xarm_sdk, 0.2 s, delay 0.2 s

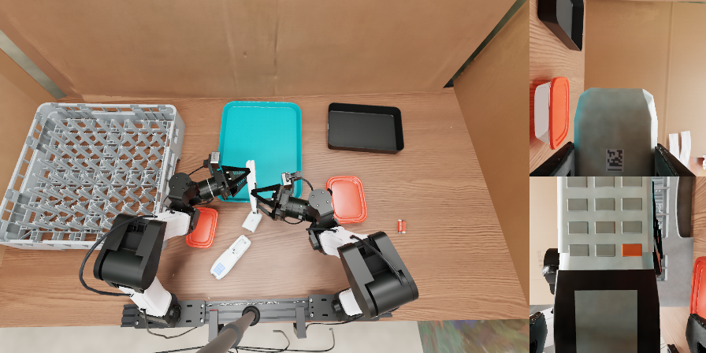R 296 -11 174, 30 95 -4, -3 -3 -100, 77. L 367 16 176, 34 -94 -1, 2 0 100, 44. Camera 54 -33 945, 37 0 -93, -4 -100 -1
right.set_servo_cartesian([295.9, -11.2, 174.3, -92.4, 1.1, -17.5])
right.set_gripper_position(698)
left.set_servo_cartesian([367.1, 16.1, 176.3, 90.5, 1.1, 19.6])
left.set_gripper_position(399)

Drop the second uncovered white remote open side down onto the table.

right.set_servo_cartesian([296.1, -11.2, 173.9, -92.4, 1.1, -17.5])
right.set_gripper_position(673)
left.set_servo_cartesian([367.1, 16.1, 176.1, 90.6, 1.3, 19.6])
left.set_gripper_position(0)
